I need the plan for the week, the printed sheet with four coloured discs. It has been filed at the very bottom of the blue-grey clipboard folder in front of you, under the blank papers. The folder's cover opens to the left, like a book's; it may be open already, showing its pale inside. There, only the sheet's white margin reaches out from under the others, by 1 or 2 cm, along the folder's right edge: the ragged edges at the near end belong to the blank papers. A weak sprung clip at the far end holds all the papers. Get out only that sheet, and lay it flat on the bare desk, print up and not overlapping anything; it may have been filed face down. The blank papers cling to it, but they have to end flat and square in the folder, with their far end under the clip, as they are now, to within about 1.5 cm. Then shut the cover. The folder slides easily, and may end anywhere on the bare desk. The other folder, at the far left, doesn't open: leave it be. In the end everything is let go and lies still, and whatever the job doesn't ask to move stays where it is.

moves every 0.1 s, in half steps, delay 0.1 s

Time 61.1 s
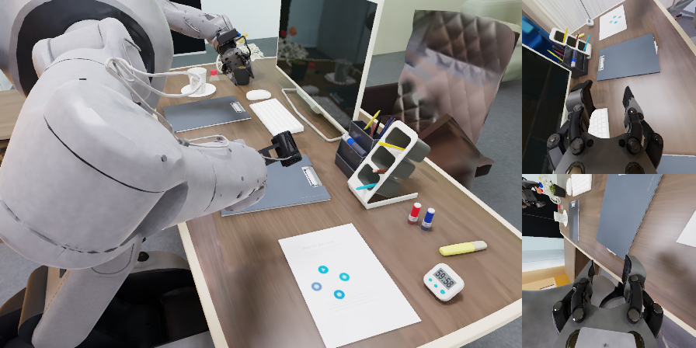C537 R493620413511559580541570442050e467539301 L487611526539541417410538476050e393553552

done
